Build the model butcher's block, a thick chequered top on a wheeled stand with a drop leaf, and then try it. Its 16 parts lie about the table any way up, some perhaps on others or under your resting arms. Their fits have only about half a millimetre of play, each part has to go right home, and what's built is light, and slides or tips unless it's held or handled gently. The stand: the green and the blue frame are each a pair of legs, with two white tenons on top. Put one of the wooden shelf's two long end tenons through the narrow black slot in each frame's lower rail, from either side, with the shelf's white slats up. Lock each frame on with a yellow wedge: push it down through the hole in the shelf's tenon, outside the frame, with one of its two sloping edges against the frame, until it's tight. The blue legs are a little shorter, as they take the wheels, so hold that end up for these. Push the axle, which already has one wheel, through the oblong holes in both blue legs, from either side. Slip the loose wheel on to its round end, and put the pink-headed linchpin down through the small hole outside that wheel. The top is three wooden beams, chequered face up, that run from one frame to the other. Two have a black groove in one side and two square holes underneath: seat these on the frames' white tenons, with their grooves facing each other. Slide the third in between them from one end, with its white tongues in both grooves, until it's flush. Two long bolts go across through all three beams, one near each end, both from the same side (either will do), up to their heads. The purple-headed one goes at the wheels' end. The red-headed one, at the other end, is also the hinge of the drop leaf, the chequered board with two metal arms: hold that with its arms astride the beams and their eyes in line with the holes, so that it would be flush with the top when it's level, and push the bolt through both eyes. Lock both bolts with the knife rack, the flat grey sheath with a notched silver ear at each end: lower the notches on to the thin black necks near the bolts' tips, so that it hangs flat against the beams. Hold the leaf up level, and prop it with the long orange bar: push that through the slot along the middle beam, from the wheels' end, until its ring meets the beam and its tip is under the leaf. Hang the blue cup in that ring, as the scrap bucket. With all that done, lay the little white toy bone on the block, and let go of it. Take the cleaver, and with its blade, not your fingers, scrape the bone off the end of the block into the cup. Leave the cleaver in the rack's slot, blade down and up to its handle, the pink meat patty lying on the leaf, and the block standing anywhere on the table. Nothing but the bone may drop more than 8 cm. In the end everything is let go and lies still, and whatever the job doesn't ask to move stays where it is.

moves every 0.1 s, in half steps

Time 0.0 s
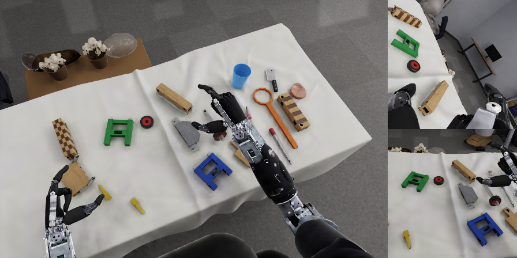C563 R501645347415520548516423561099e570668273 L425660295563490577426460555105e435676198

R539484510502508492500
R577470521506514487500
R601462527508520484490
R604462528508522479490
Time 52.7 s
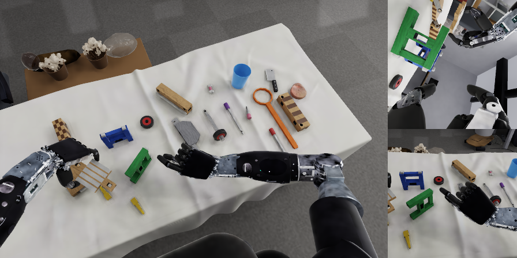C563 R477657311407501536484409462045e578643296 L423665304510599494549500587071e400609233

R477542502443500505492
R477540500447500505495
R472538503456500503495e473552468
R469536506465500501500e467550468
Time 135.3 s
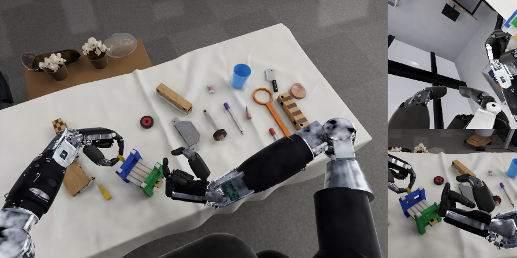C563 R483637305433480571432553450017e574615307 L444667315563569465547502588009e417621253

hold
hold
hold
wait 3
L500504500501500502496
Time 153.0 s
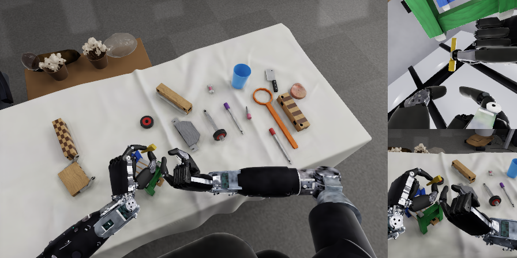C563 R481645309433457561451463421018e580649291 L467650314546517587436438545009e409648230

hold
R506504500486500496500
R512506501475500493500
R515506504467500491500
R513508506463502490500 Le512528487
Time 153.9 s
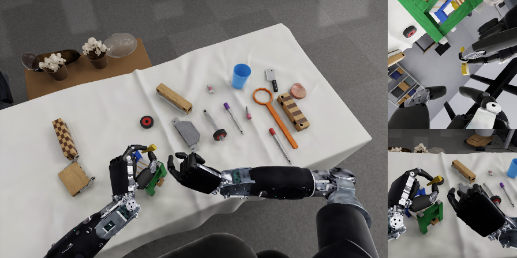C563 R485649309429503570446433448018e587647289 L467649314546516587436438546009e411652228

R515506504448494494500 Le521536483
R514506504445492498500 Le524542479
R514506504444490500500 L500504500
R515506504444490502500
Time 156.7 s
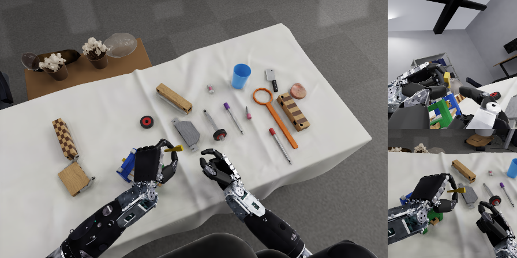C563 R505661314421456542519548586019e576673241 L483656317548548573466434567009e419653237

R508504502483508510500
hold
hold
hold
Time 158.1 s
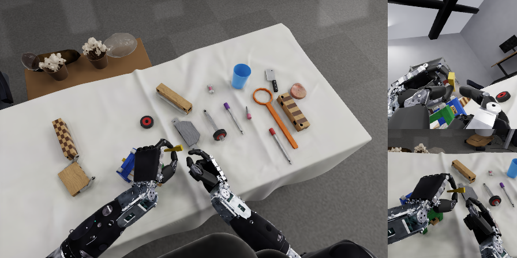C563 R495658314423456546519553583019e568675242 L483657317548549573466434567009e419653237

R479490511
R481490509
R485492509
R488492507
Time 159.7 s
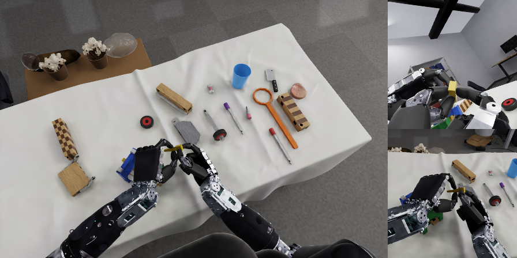C563 R488654317422456545519552583009e562676247 L483657317548549573466434567009e419653237

R499500502500500500495
R500500500500500500495
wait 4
L500500500500500500520
L500500500500500500520
L500500500500500500509
hold
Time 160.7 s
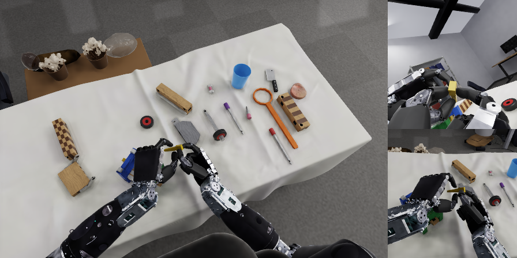C563 R488654317423456545519552583009e562676247 L483656318548549573466434567016e418653237

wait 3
L497492495
L496484493
L488470484
L483458479
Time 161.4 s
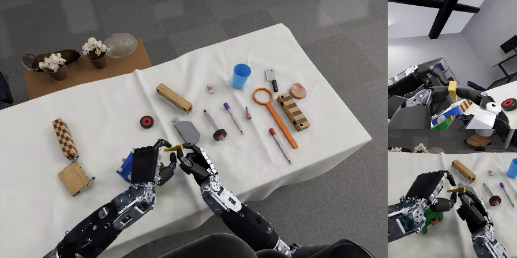C563 R488654317423456545519552583009e562676247 L482652315548549573466434567016e416652236

L481452476
L481452476
L489472487
L495492497
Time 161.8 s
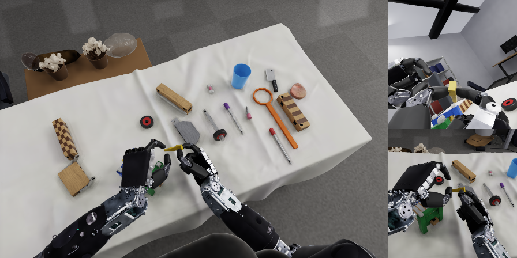C563 R488654317423456545519552583009e563676247 L479645311548548573466433566016e412648234

hold
hold
R528484503500492484496 L456504495499496504500
R557470505502484468496 L412508487500490508500
R529474477508482453496 L387510482499486512506
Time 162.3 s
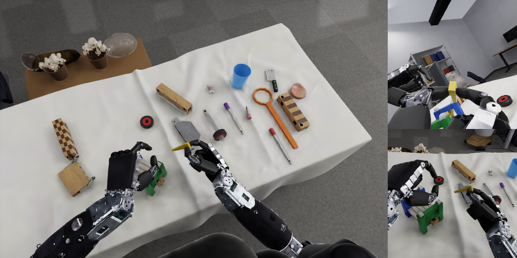C563 R493651317413470538521548585009e571674249 L468645310543550575466432565017e407645228

R485488446509480442496 L383512481496486514506
R459498437514482440496 L380512483498484516507
R451504444521486437496 L383512481498482516506
R442510452524490442496 L383512481498480516507e477472432
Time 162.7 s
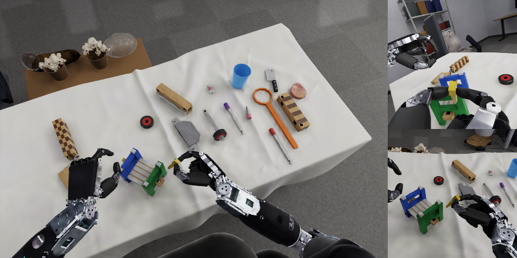C563 R485653305404511527529526592009e575672256 L444647306528555578467429562022e399638214

R437514458526494447496 L381510481497480518506e481474437
R445526467520496462496e456508517 L379514480497480518506
R453534473515498475496e461510498 L379514480497480518505
R475540485506498487496 L381512481497480518507
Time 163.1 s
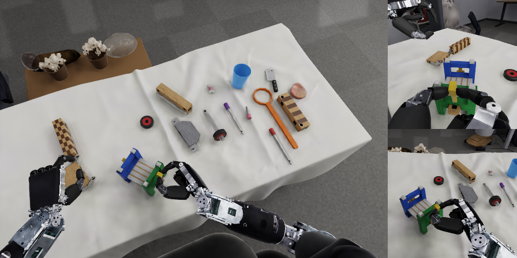C563 R475659299409532528531506595009e569673260 L419650302510559580468426558026e395632203

R493536494 L381510481497480518506
R502522501 L381512481497480518506
R502508499e495506480 L379512480497482518506
Re491508479 L380510478498484516506
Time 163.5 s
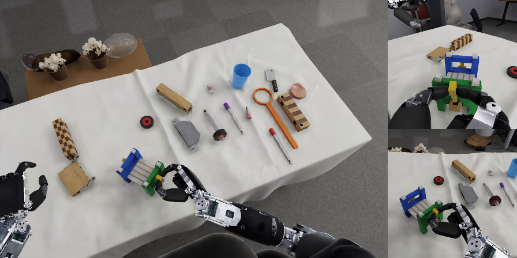C563 R475662298410533527531505595009e569673259 L394652299492560580470423556030e394626197

L381510479498484514505
L395510483499486512505
L407508484499488510505
L449502491498494506500
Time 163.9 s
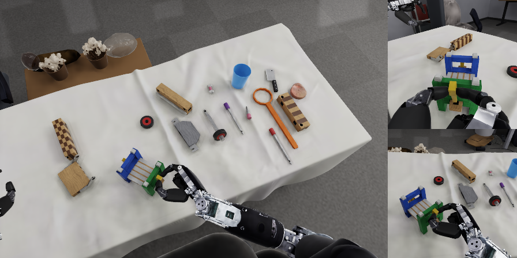C563 R475662298410533527531505595009e569673258 L375654295481560578471421554033e394625195

L484498498
Le502510499
Le502510499
L501504498
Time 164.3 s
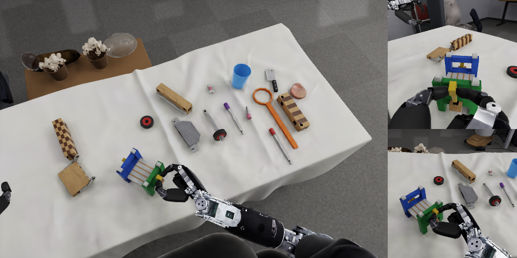C563 R475662298410533528531505595009e569673258 L373653295480560578471421554033e394626195

hold
hold
hold
R499506502498502499496
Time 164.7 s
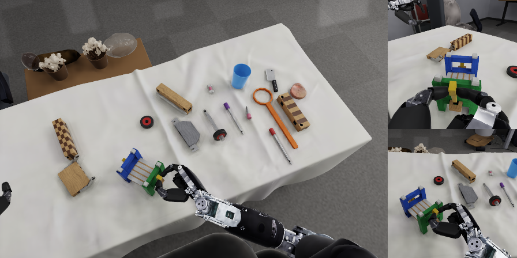C563 R475662298410532528531505595009e569673258 L373653295480560578471421554033e394626195

R499510504
R499508504
R499504502
hold
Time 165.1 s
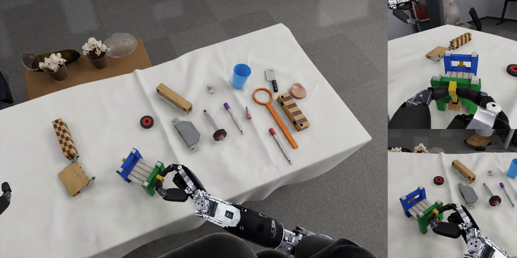C563 R475663299410533528531506595009e568674257 L373653295480560578471421554033e394626195

hold
hold
R500502500
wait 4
R500506500501502498496
R499510502
R498508499499500498496
R498510499
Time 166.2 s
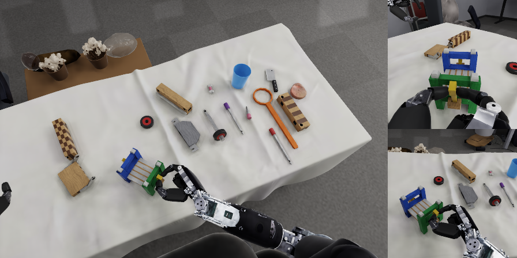C563 R475665299411534529533506594009e568674257 L373653295480560578471421554033e394626195

R498510501499500498496
R498508499
hold
Re494502490
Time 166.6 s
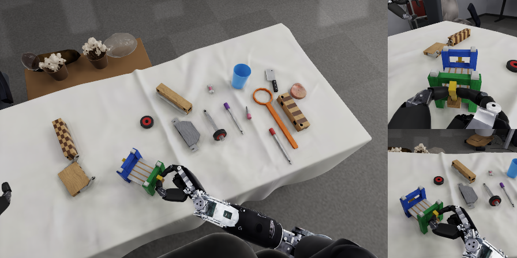C563 R474666299411535529533506594009e568674257 L373653295480560578471421554033e394626195

Re494502490
hold
hold
hold
R499508502497500495496
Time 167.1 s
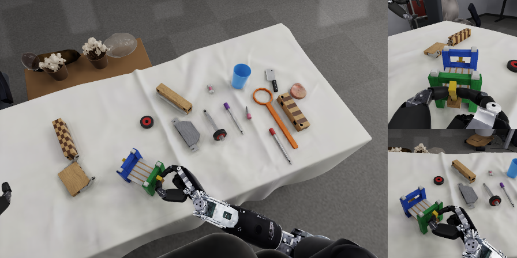C563 R474667299411536529533506594009e567674256 L373653295480560578471421554033e394626195

R497516503496502491496
R498514501498502493496
R498518501496500491496
R497524503493500486496
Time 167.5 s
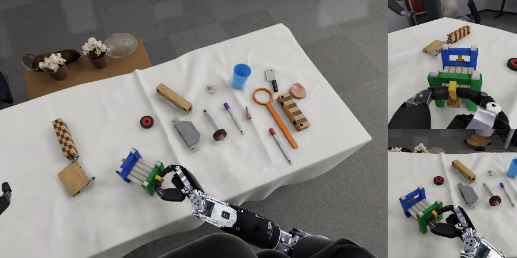C563 R473667300413539529534506594009e566674256 L373653295480560578471421554033e394626195

R497526503493500486496
R499526502494500490496
R502528501494500492496
R501512498
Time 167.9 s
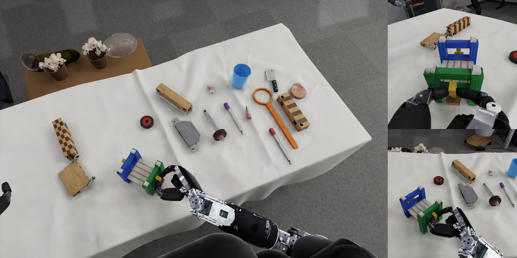C563 R473670300415545528534507594009e565674257 L373653295480560578471421554033e394626195

R501514498
R500516500499500496496
R500514500
R501512498
R501512498
R501514498
R501512498
R501512498
R501512498
R501512498
R501512498
R501512498
R501512498
R501512498
R501512498
R501508498499500498496
R500502500500500500496
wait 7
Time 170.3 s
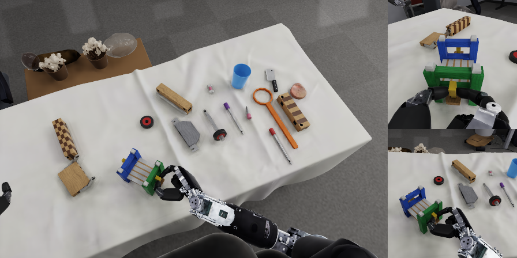C563 R473671300415544528534506594009e565674257 L373653295480560578471421554033e394626195

hold
R500502500501500498516
R500502500501500498516
R500502500500500500507
R501496498
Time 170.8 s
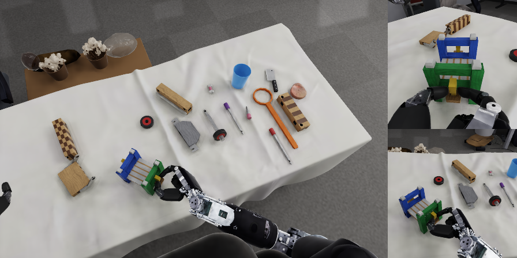C563 R473672300415545528534507594013e565674257 L373653295480560578471421554033e394626195

hold
hold
R504490499
R509484496
R520468493
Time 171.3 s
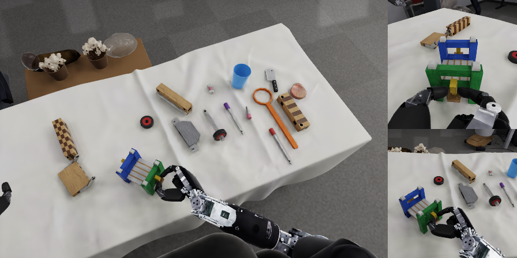C563 R475669299415545528534506594013e566674256 L373653295480560578471421554033e394626195

R529454491
R520470495
R506492500
hold
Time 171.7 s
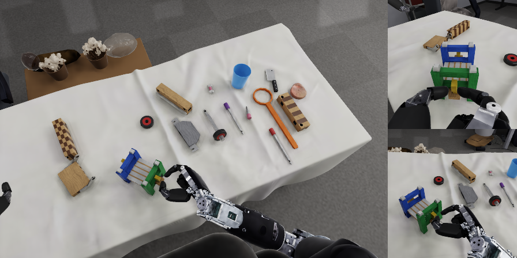C563 R478664298415545528534506594013e568674256 L373653295480560578471421554033e394626195

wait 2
R514502516506488493500
R529504532514478487500
R534502544521470483500
R532502542524466481500
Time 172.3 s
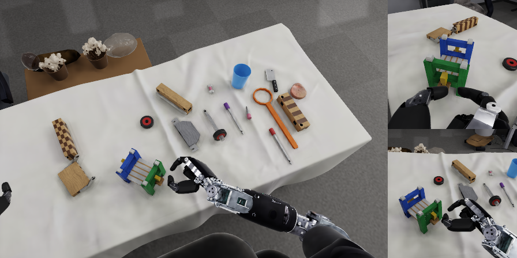C563 R483665304415550516516494599013e578666269 L373653295480560578471421554033e394626195

R534504544528462479505
R534506544529458475505
R534504544532456473500
R534504544534454474500
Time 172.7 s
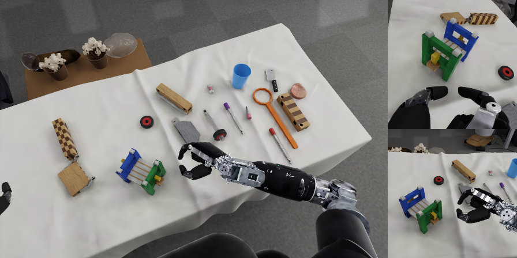C563 R489666312422562501480474594015e588650284 L373653295480560578471421554033e394626195

R534504544534452472500
R534504544534450472500
R533502546535448470505
R531504546535448470505
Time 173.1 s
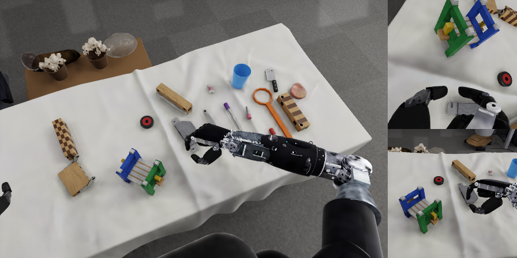C563 R496667320438578490440461570016e589636294 L373653295480560578471421554033e394626195

R530502543536446472500
R532502544536448472500
R532502544534450472500
R530502541534450472500
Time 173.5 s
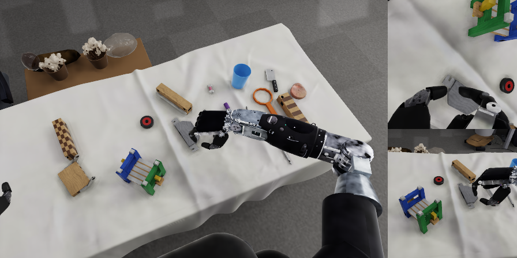C563 R503668328460591491411464528016e586627300 L373653295480560578471421554033e394626195

R528502543532450473505
R528502543529452475505
R529502541529456477500
R529502539529458477500
